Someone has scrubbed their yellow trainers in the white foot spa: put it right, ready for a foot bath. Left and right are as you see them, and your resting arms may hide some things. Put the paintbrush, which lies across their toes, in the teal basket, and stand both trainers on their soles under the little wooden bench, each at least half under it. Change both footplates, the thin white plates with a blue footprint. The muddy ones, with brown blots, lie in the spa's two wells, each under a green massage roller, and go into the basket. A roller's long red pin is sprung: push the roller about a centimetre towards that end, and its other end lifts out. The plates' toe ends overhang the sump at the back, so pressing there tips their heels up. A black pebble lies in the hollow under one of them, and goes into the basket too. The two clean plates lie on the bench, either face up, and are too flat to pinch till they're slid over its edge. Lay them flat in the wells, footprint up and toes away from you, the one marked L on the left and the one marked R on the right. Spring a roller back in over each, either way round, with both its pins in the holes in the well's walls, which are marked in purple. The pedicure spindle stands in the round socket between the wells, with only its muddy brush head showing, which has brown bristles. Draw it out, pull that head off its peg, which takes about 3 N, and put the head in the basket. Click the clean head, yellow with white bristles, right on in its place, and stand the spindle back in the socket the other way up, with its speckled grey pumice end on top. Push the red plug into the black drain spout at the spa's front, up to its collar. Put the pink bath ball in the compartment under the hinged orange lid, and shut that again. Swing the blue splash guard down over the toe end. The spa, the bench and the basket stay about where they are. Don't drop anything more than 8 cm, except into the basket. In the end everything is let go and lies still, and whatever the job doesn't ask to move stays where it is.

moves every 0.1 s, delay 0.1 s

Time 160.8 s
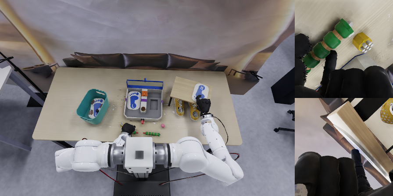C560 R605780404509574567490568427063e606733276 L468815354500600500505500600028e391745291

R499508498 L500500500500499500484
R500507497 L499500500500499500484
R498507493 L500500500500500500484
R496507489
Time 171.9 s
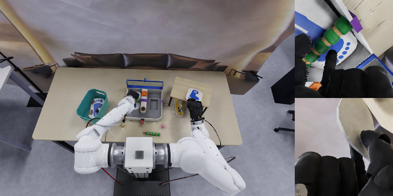C560 R580757391503552586495586449003e603731263 L474804418504600499507501600033e415749322

R483502478511492510500 L495464509497504488500
R479502482508491513500 L496470510495505485500
R475500489505490515500 L493474511494505484500
R474500493503489516500 L493475512494505484500
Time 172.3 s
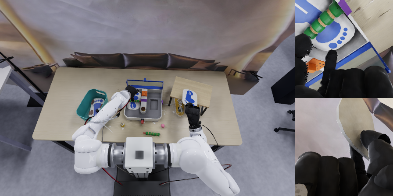C560 R573755383485537592487591461003e597735259 L474792420523597490515507599033e410746323

R474499495502489516500 L491478511494504485500
R474499496501490516500 L492478511494504485500
R473499498501489517500 L493478510494505484500
R472499498500489517500 L494478509494505484500
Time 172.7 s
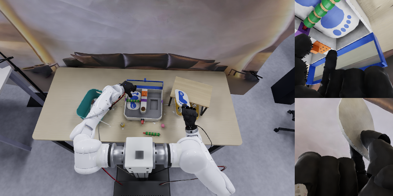C560 R562754381463529588473587460003e594739260 L473784423544587478526511596033e408743325

R473500499499489517500 L494479507494504484500
R472499500499489517500 L495478505494504484500
R472499501499489517500 L496478503494505484500
R472499500499489517500 L497478501493505485500
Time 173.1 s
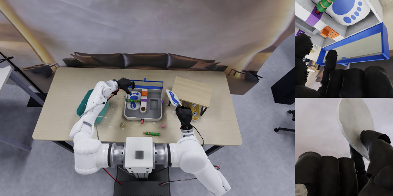C560 R551753380444519580460579453003e591743262 L472775424561572467536512592033e408741328

R473500500499489517500 L498478499493505485500
R473500501498489517500 L499477498494505484500
R473499501498489517500 L500477496493505484500
R472499501499489517500 L501477493493506485500
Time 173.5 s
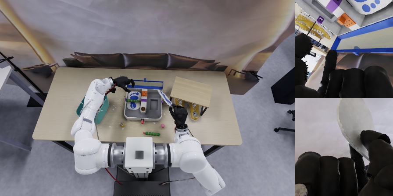C560 R540753380429506570451567444003e586748265 L472766422573552455547510588033e410738332

R472499501499489516500 L502477491494506485500
R472499501498489517500 L502477490493505484500
R472499501498489517500 L503477488493505484500
R471500501498489517500 L503477487493506485500
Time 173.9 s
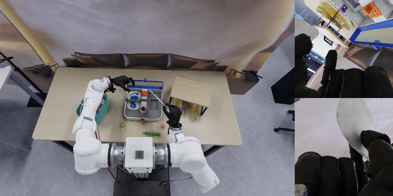C560 R530752380419490558446553434003e581752269 L473756417578529445556506583034e411738334

R473500501498489516500 L504478486494506485500
R475499501499490515500 L503481488494505487500
R482500501499493510500e483508505 L502488491496503491500
R486500500499495508500e485506502 L502490493497503493500
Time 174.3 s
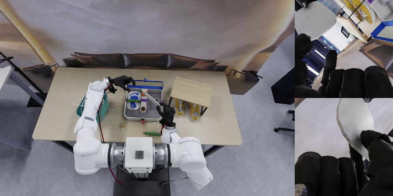C560 R520751380415474547447540425003e575756273 L475747412577508437563500578034e413738334

R488500500499495508500 L502489493497503493500
R488500500499495508500 L502491494497502493500
R490500500499496506500 L501493495497502495500
R491500500499497505500 L502494495498502496500
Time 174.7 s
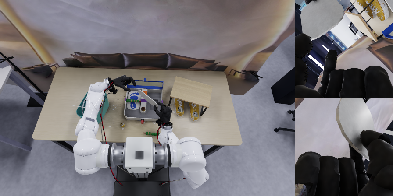C560 R515751380416466542448534422003e571758274 L476743410575498434566496575034e414740333

R494500500500498504500 L501495497499501497500
R493501500500497504500 L501495497499501497500
R493501500499497505500 L501494497498502496500
R492500500499497505500 L501493496498502496500e508505499
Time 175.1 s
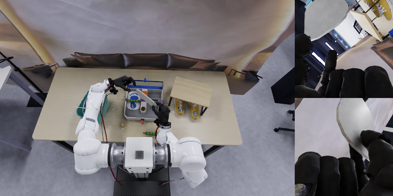C560 R513751380416462539449531420003e569759275 L476741408574493433567494574034e415740333

R495500499500498503500 L501497498e507505498
R498500500 L500498500
R499501500
hold
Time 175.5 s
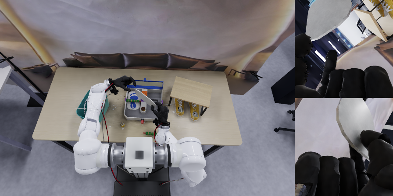C560 R512751380416460537450529419003e568759276 L477740408573490432567493574034e417741333

hold
hold
hold
hold
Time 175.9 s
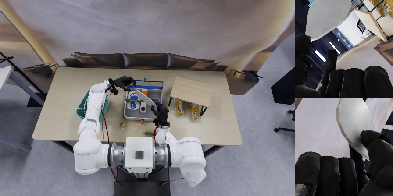C560 R511751380417459537450529419003e568759276 L477740407573490432568493573034e417741333

hold
L504501498500501499500
L509503496500502498500
L512503493
L513504491500502499500
L511503491
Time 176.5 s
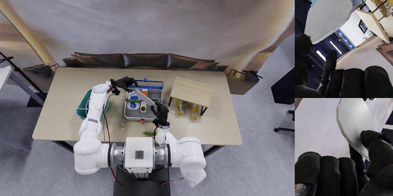C560 R511751380417459537450529419003e568759276 L480741406571489431569492572034e418742332

L509502493
L507502494
L507502494
L506502494e507507494
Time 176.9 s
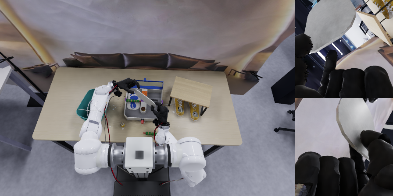C560 R511751380417459537450529419003e568759276 L483742404571489430569492572034e419744331

L506501495e508507495
L504499496
L504500496
L502500498
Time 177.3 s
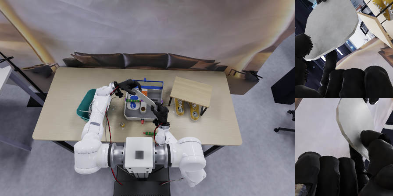C560 R511751380417459537450529419003e568759276 L485742402571489430570492571034e421746329

hold
L500499500500500500465
L500499500500500500465
hold
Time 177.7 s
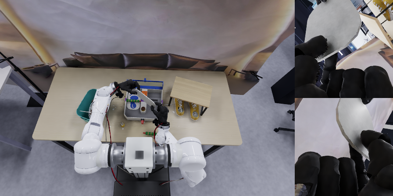C560 R511751380417459537450529419003e568759276 L486742401571489430570492571005e421747328

hold
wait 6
R500500500500500500533
R500500500500500500533
R500500500500500500520
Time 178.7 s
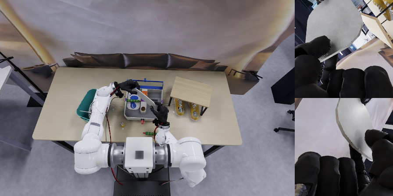C560 R511751380417459537450529419020e568759276 L486742401571489430570492571002e421747328

hold
hold
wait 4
R506501494
R513503489
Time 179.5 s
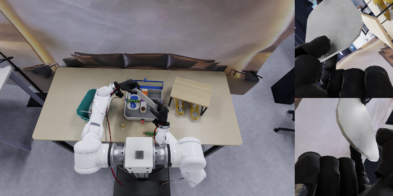C560 R511751380417459537450529419031e569759275 L486742401571489430570492571002e421747328

R522509484499499495500
R526513481498497491500
R523516484497496486500 L501492501500498502500
R516517488496495482500 L502484503501496503500
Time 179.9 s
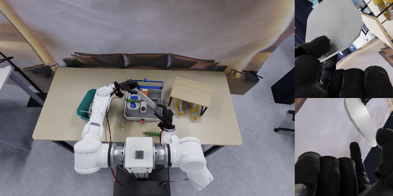C560 R519754374412467535455532417031e577755271 L486742402571489431569493572002e421747328

R511514493497496483506 L502472503503493505500
R509512495498496486506 L502466504504491507500
R507511496498496488500 L502462504505491507500
R508513496498496486500 L504463505506490508500
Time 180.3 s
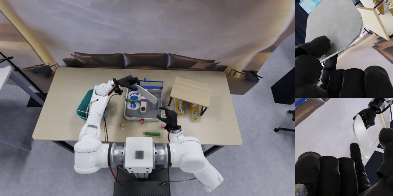C560 R523760372405488530468538413035e587749270 L487731404579496438562497579002e417747325

R508514495498496484500 L506463506506489510500
R506510497498497489500 L505474503505493507500
R505511497499496488500 L507480504506493508500
R506515497498494484500 L511485509507489512500
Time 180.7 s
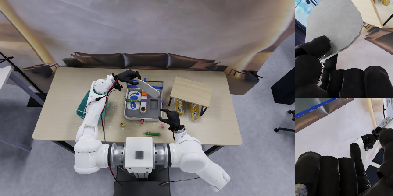C560 R526765370403507524481541411035e594744270 L489720406586510449551499586002e414746325

R508517498498494482500 L515483508509489513500
R507516498499494482500e515487503 L517487507509490513500
R506517497499494482500 L517493507508491513500
R506516498499493482500 L518495507508491514500
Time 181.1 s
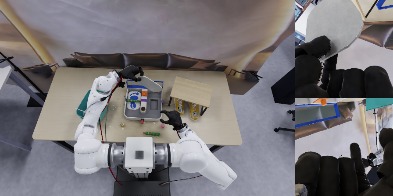C560 R528772369406532515499542409035e601739272 L494716411589531466536499593002e413744328

R505517498499493482500 L519498508509491514500
R505516500499493482500 L520499507509491514500
R504516500499493482500 L521503506508491514500
R504515501500493482500 L521504506509492514500
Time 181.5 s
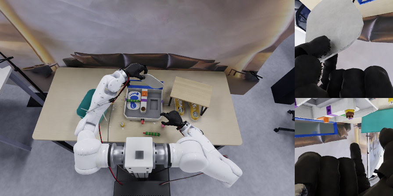C560 R529780368417555505519538410035e606734276 L501717416584552484522496597002e414740333

R504515500500493483500 L521507506509492514500
R503516500499493483500 L521509505508492514500
R503516500499493483500 L521513503508493514500
R502515500500492483500 L520516503509493514500
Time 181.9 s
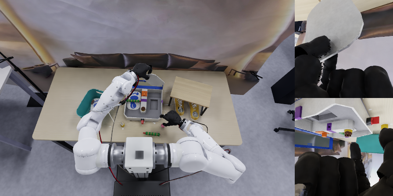C560 R531788368433575497537530412035e609730280 L508721419572570501510488599002e418737337

R502516500499492482500 L519523502510493514500
R502516500499492482500 L519527501510493515500
R501513500500493485500 L517533499509494513500
R501511500500494487500 L515535497508496511500
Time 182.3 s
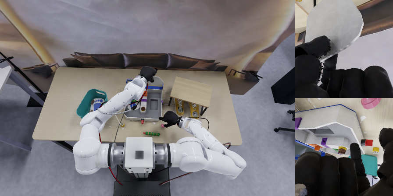C560 R532795368455589491553518417035e610729284 L514730421555581519502476597002e422736340

R501510500499495489500 L511532497506497509500
R501508501500495490500 L509532496506498508500
R500509501500495490500 L507534495507498508500
R499509500499496490500 L506540493506498508500
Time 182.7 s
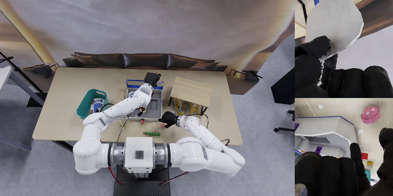C560 R534800368472595488561508421035e610730287 L518743421543585530501466594002e426738339

R499505500500497494500 L505526495503499505500
R498501500500498497500 L504523496503499504500
R499502500500499498500 L503520498505498504500
R499502500500499498500 L504526495503499505500
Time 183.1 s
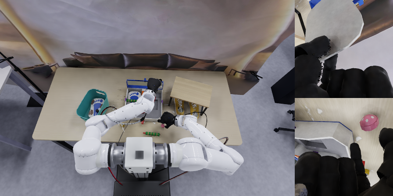C560 R534803368481597487564502423035e609731289 L519753419535586537501460592002e428741337

R499502500500499498500 L504520496503500504500
R499501500 L503515498503499503500e506509492
R499500499500499499500 L502511498502499502500e506508492
L502509498501500501500
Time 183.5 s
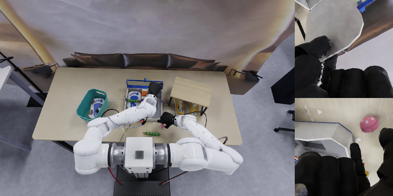C560 R534804368484598487564500424035e609731289 L520761418530586540502457590002e430743335

L501507500502500501500
L501507499502500502500
L501507499
L502507499502499502500
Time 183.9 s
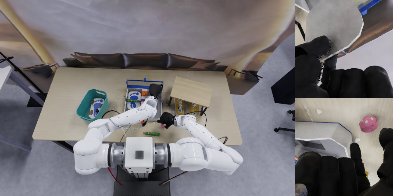C560 R533804367484598487565500424035e609731289 L521764417529586542503456590002e431745333

L502505499
L502503498e503505494
Le502504495
hold
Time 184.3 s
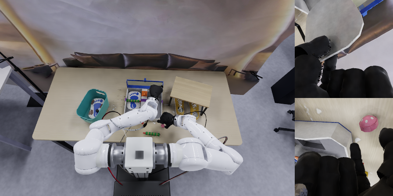C560 R533803367484598487565500424035e609731289 L521766417527586543503454589002e432746332

hold
hold
R500509501 L501505504502500499500
R500517501 L501512507503499499500
R499523500 L500524505
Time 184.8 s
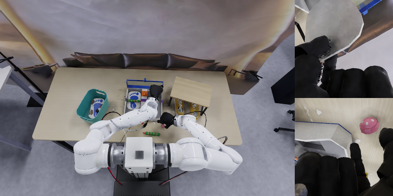C560 R534806368485598487565500424035e608732290 L522767418528585545503452588002e433747331

R499525501 L501528504501499500500
R499519501 L500529502e511511486
R499512501 L499529501e510511486
R499505501 L499524500
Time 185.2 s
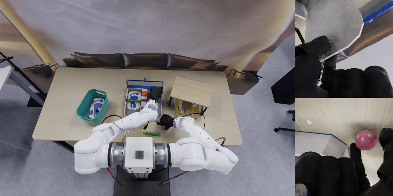C560 R533814367485598486565500424035e605736290 L522777420527584547502450587002e437749328

R500502501 L499518499
L499516491
L498517483
R500501501500500500462 L498519479
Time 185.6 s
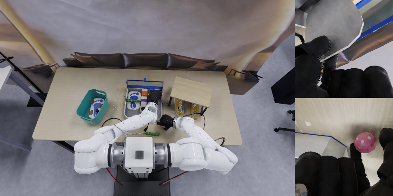C560 R533814367484598486565500424035e605737290 L522783418527584547501451587002e438752324

R500501501500500500462 L498522478e500512479
R499500500500500500474 L498525478e502512477
R499500500500500500474 L498528479497499500500
R499500500500500500474 L497530481497499500500
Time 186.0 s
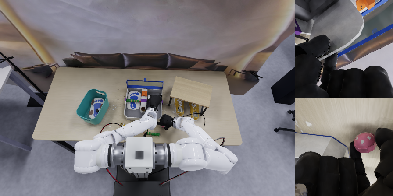C560 R533815368484598487565500424029e605737290 L522789411528583549501449586003e438755318

L497533482497500501500
L496533484497500501500
L496530486497500501500e507507481
L497525489497500501500e508507481
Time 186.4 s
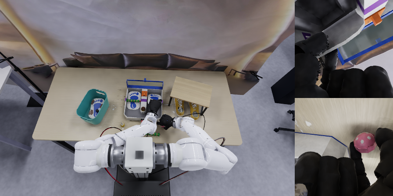C560 R533815368484598487565500424029e605737290 L522797406528583549501449586004e440758313

L496523490496499501500
L497518493
L497517494
L497514495
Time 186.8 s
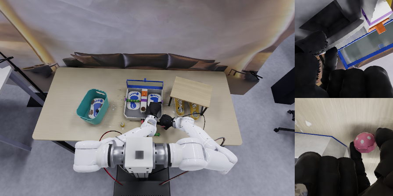C560 R533815368484598487565500424029e605737290 L522802404528583548501450586005e442759309

L497511496e502502493
L496509494498499500514e501503491
L494508493498499500507
L494506490498500501514
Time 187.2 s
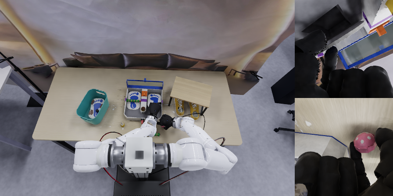C560 R533815368484598487565500424029e605737290 L521803403528583548501450587008e442760307

L494501490499500501512
L496496487499500500509
L498490487e493504485
L499485489e494504485
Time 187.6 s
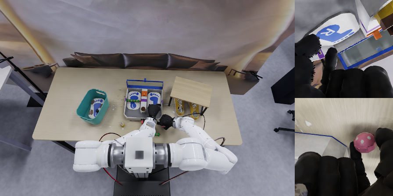C560 R533815368484598487565500424029e605737290 L519803399527584547501451587020e439760305

L498486491
L499486494
L500488495
L500491495
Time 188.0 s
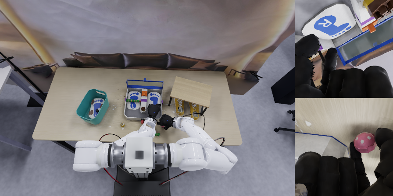C560 R533815368484598487565500424029e605737290 L519797396527584547500451587021e437761301

L500493496
L500494497
L501494497e501501493
L501494497e502502492
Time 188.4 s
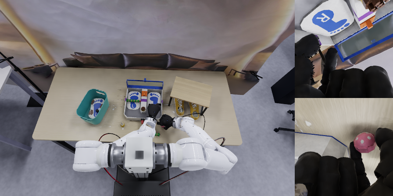C560 R533815368484598487565500424029e605737290 L519794395527584547501451587021e436761301

L499495498
L499496499
hold
hold
